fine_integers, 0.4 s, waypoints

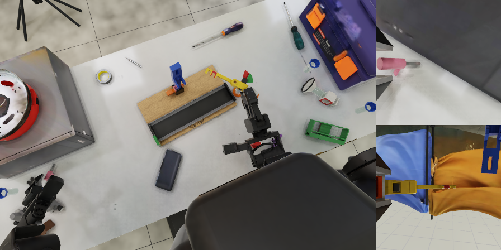R 298 -204 253, 99 -6 15, -14 7 99, 34. L 303 576 46, 64 13 -76, -61 -52 -60, 33. Camera 158 49 893, 18 -7 -98, -36 -93 0
29843,-20384,25304,10814,10890,11796,3373,30272,57606,4637,-22926,12134,-7443,3304

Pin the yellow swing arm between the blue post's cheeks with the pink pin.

29840,-20382,25302,10813,10888,11774,0,31086,57756,3703,-22917,12177,-7442,3412
